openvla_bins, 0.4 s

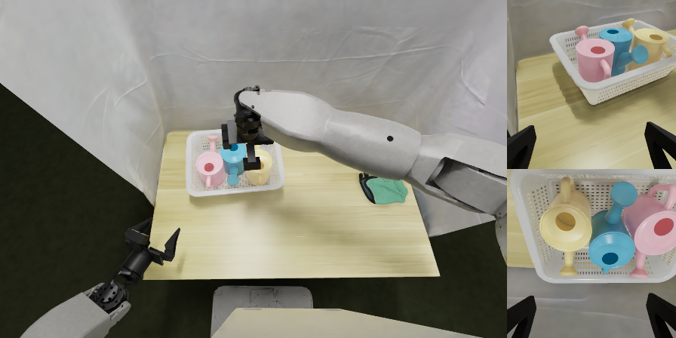R -19 -78 729, -5 25 97, -99 10 -7, 89. L -262 167 729, 34 -66 67, 93 33 -15, 89. Base. Head 0 64. Camera 917, 1 -44 -90

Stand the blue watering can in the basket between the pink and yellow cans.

138 135 117 128 130 128 255 128 128 128 128 128 128 255 128 128 128 128 128
